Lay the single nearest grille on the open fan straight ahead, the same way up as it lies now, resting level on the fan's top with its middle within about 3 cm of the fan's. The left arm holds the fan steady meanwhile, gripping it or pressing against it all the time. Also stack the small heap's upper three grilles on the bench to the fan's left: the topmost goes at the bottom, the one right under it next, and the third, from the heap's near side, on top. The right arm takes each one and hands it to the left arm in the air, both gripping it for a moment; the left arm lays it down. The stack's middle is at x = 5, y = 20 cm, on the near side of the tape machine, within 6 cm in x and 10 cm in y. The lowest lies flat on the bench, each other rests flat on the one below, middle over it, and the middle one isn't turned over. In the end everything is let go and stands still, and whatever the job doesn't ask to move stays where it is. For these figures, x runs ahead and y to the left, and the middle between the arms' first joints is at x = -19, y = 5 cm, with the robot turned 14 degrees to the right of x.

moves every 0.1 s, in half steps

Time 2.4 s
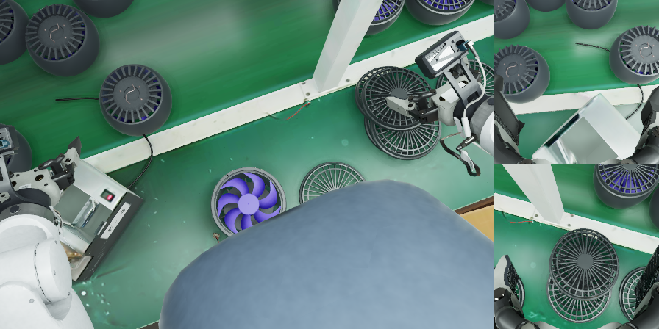C580 R565712329452562562580501560121e600695214 L415706298478559577597502526121e454698180

R496506491500492500500 L521502493502506499500
R489510481499484498500 L542502486502514499500
R488518473498480496500 L560504477504520498500
R486520469500476496500 L568504476504524500500
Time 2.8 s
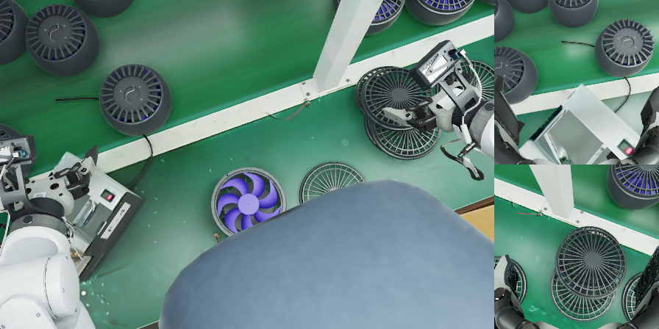C580 R562714325446562557572500569121e602694213 L424706295487557581599501516121e456697175

R486522469500476496500 L567508474504522500500
R485522467498476496500 L567506474504522498500
R483520466498476496500 L571506472504524498500
R483520468498476496500e551470501 L569506473504522500500
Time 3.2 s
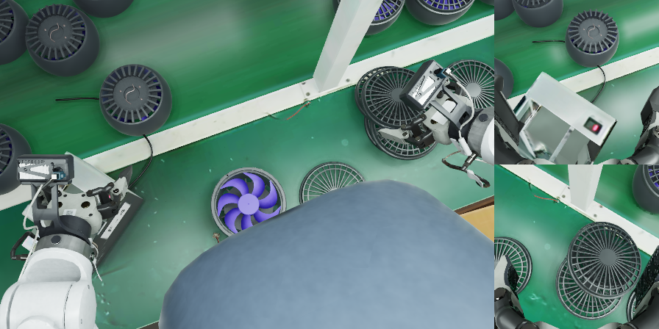C580 R559718319438563547560499580121e607691212 L438707290500554584600500500121e458694165

R483520468498476496500e561464503 L568508471502522499500
R485526463498472495500 L570508471502524499500
R484524465498474496500 L567506474504522498500
R485522467498476496500e550468513 L566514470504522498500
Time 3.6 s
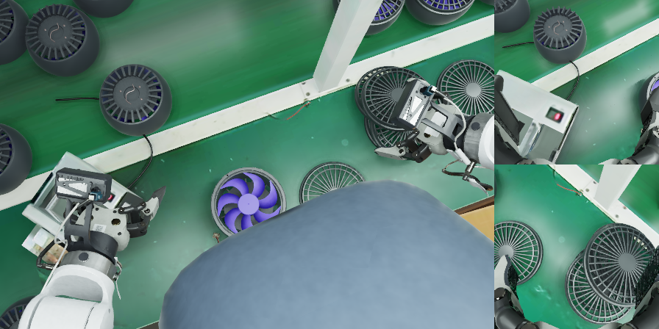C580 R555721312432564535544498590121e615686213 L451708285514552584599500484121e459690157

R483522466500474496500e559460519 L567520468505522498500
R488524464499474494500 L557522470504518498500
R486524465498474495500 L553528467504518498500
R484522465498474496500e542470529 L553536463504518498500
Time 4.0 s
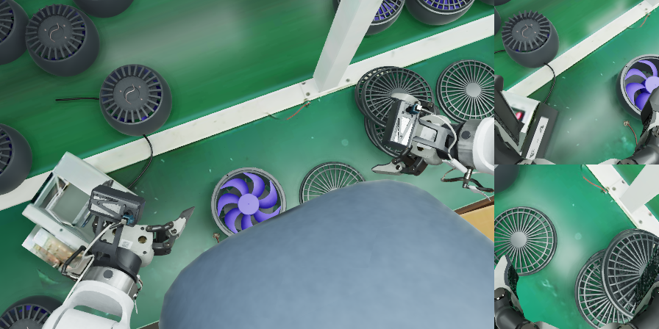C580 R552725305428566523528497596121e623681216 L462712280526547584596500470121e459685149

R484520470498476496500e545464532 L547540463501516497500
R489524466499474494500 L544542462503514497500
R484522465500474496500 L542548461505514498500
R483518468498476496500e533470538 L540552458503514497500
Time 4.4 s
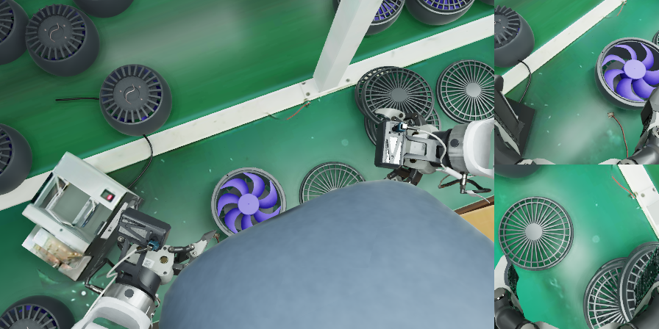C580 R548729299427568510511496599121e628677222 L471719273535543583592500461121e458680143

R482518471498476496500e540462550 L538554459501514497500
R488524464499472494500 L538554459504514498500
R488522464500474496500 L536554459503512497500
R485518472498476496500e521474547 L535554460503512497500
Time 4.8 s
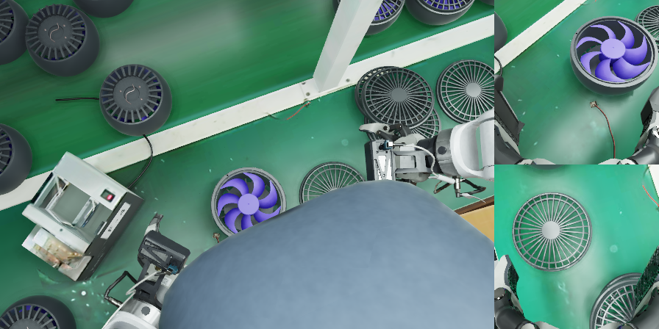C580 R545733292428569497493497600121e633673229 L478729265543540581588500453121e456677140

R485516476499480498500e528464557 L533546465504512498500
R494516476500480496500 L528540470502510499500
R495512478500484496500 L522532475501508497500
R494508487501488497500e514472540 L516524482
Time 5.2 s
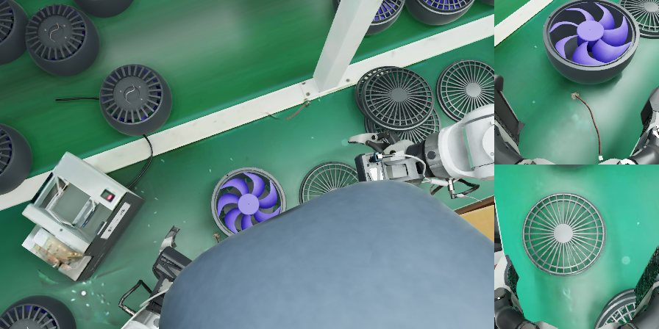C580 R543735288430571489482497598121e636668237 L483736260549538579585500447121e454676140

R492508488499488498500e518464549 L507512490
R497512484500486496500 L504502498
R495510485501488497500
R494508487499490498500e507474541
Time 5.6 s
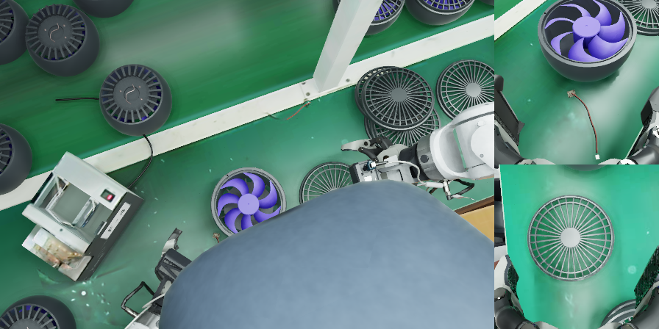C580 R541737285432571484474497597121e638664244 L484737259549538579585500447121e454676140

R496506491499492498500e509464549
R500508491501490497500
R498508490501490497500
R496506491499492498500e501480532
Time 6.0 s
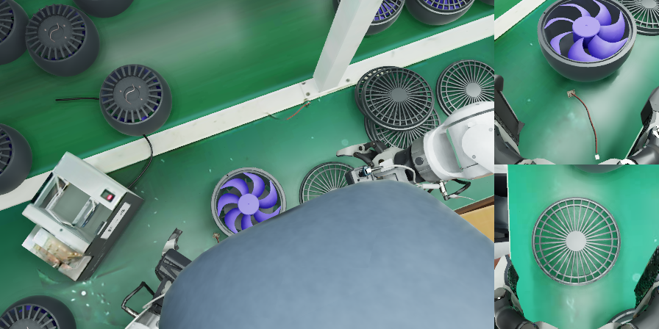C580 R540738283434572480468498595121e639661250 L484737259549538578585500447121e454676140

R498502496e502476530
R504502500
hold
hold
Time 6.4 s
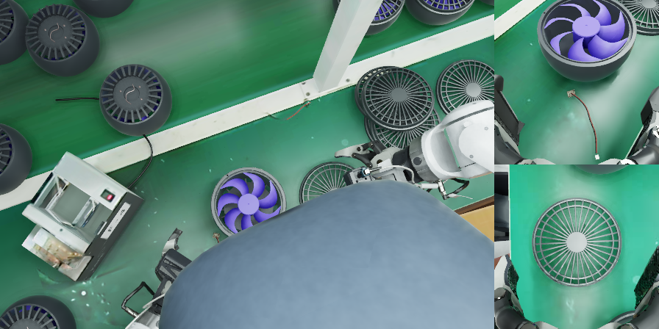C580 R540738283434572479467498594121e639659253 L484737259549538578585500447121e454676140

hold
hold
R502518499 L505510506
R502536499 L511518510
R499546498499500503500e490518507 L521530521
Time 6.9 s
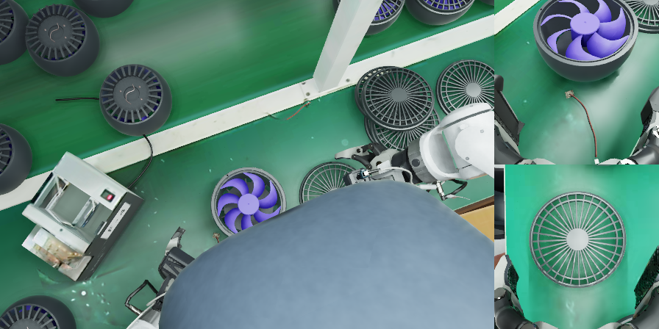C580 R541743283434572479467498594121e638661252 L485740260549538578585500447121e454678141

R497544499e491514513 L528540529
R502540499 L530538533
R498532501499500503500 L526530532
R493518499 L515516524
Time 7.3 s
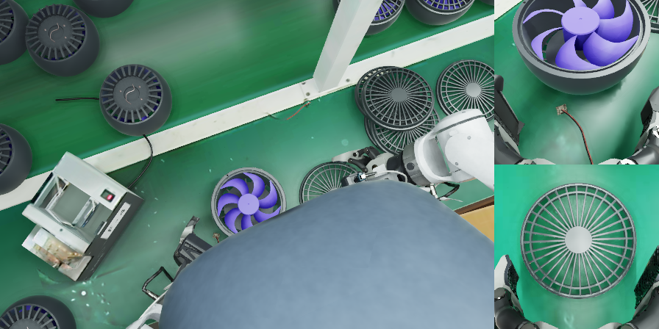C580 R541750282433571478467498594121e636665253 L490747266549538578585500447121e457684147

R496514500e497496517 L514510522
R493512499e498492521 L515508524
R500514500 L515506524
R498508501 L507504516
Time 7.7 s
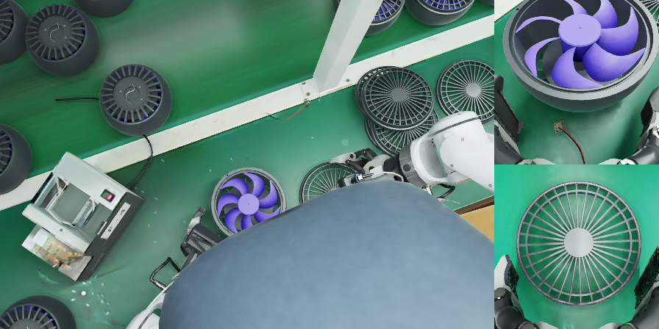C580 R540753282433571478467498594121e636665255 L493749269549538578585500447121e458686150

R496508500 L506502513
R495510498e498500510 L506502513
R495510498e497498512 L508502514
R497508499 L506502513
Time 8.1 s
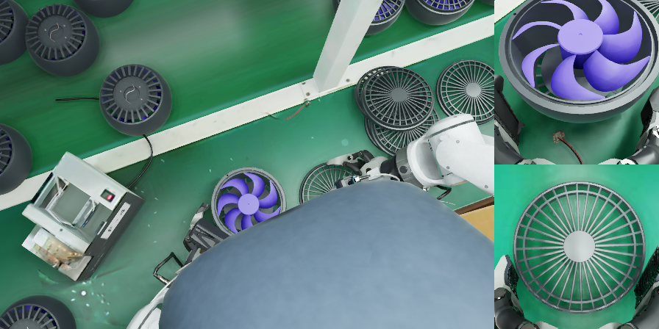C580 R539755282433571478467498594121e635665257 L494750272549538578585500447121e459688152

L506502513
L506500513
L508500512
Re502492510 L503500507502500499495
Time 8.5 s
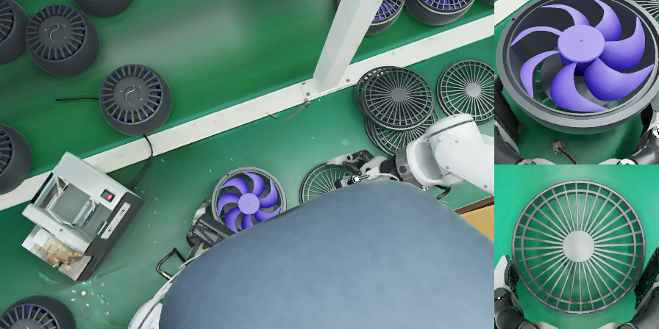C580 R539755282433571478467498594121e635665257 L495750274549537579585500447121e460689154

Re502490510 L502500504502500499495
L501500502500500500495
L501500502500500500508
hold
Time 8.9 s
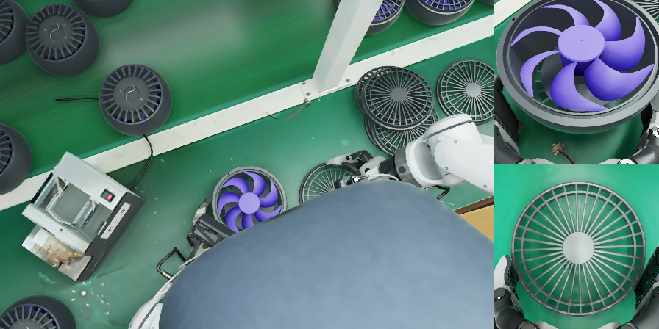C580 R539755282433571478466498594121e635665258 L495750274549537579585500447121e460689154

hold
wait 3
R500500500500500500492
R500500500500500500492
R500500500500500500484
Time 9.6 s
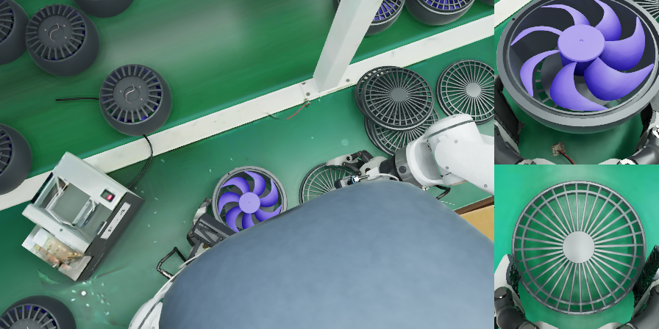C580 R539755282433571478467498594118e635665258 L496750274549537579585500447120e460689154

R500500500500500500484
R500500500500500500492
R500500500500500500492
R500486500500500500492
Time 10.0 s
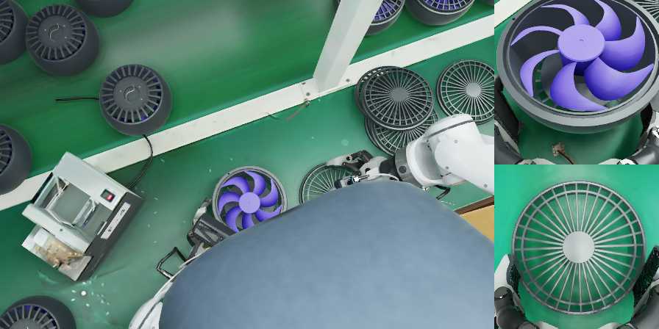C580 R539755282433571478467498594117e635665258 L496750274549537579585500447120e460689154

R500474500
R501458502
R503448501
R502444499
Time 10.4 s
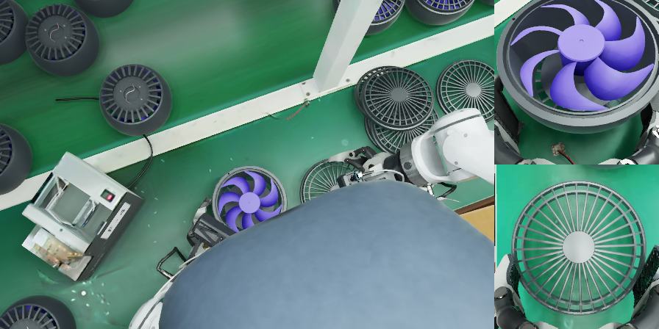C580 R538746282432570478467498594117e637658260 L496750274549537579585500447120e460689154

R504444498
R504456498
R504466500
R504484498
